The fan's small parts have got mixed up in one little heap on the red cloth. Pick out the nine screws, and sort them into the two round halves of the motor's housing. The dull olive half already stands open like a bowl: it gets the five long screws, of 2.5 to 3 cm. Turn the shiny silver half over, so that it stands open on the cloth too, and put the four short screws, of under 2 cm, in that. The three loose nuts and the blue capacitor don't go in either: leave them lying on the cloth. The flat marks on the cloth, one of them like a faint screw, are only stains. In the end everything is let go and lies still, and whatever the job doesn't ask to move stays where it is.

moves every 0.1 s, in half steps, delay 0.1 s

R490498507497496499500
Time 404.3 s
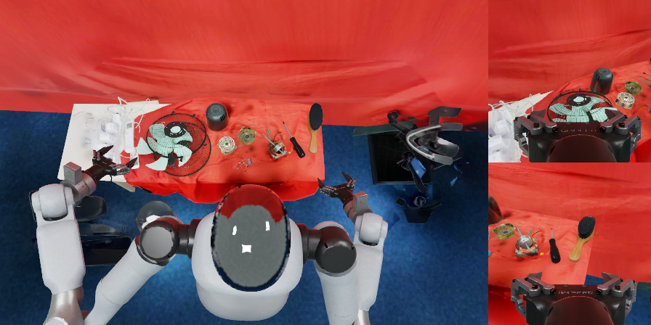C572 R584786330479559578597501525102e575744185 L391746341535558574590500457102e386715198

R480496513497490497500
R458488529496480495500e589496533
R445486540490472493500e623496555
R458488529493478494500
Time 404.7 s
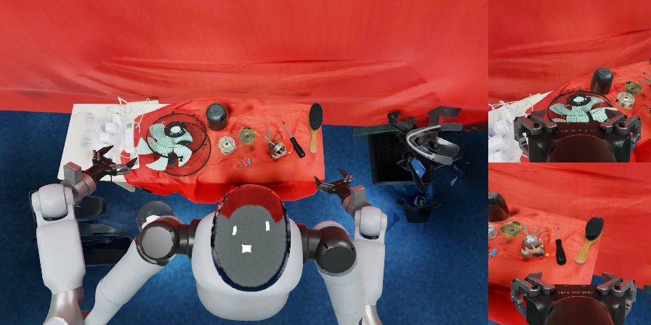C572 R579786334474563573594500534102e587743190 L391746341535558574590500457102e386715198

R459486531496478495500
R447490534491474495500e676402586
R457492530492476492500e657402588
R454500525489474490500
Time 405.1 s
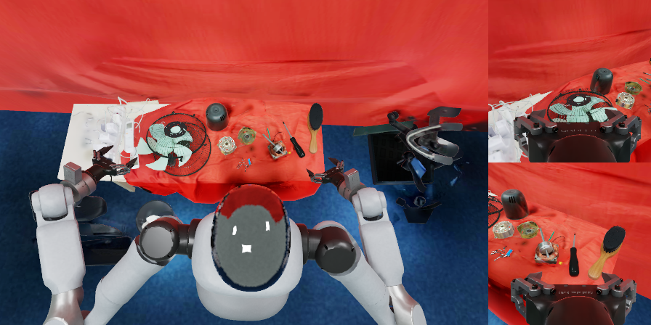C572 R569782342464567566588500548102e613734204 L391746341535558574590500457102e386715198

R447494533488472492500
R457492530492476492500
R457498526494484492500
R442502526492486492500e564374644
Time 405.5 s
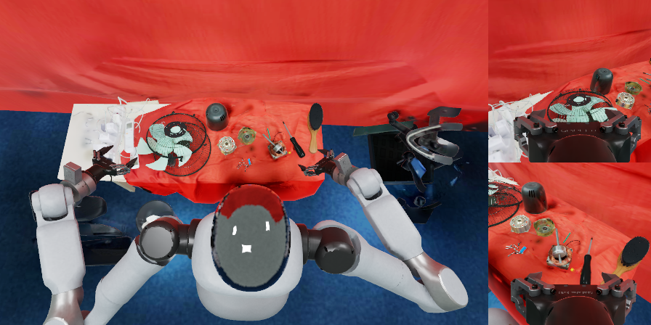C572 R559781347458572555579500562102e633716228 L391746341535558574590500457102e386715198

R444500521492486492500e554306671
R451510513493492490500
R441518509494496492500
R430522500491496491500e457384668
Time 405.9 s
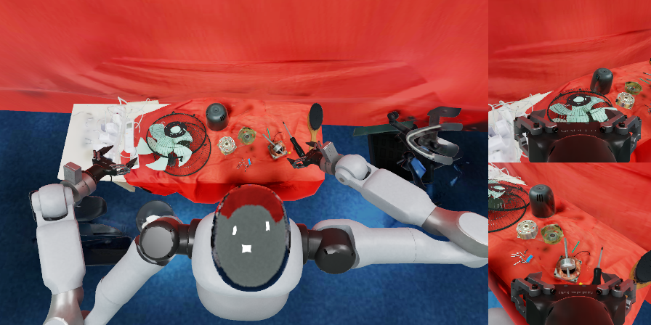C572 R547780353457575550576500565102e641685259 L391746341535558574590500457102e386715198

R452512500496496495500e467446598
R451510502498496495500
R441512509496500495500
R423510510496496495500
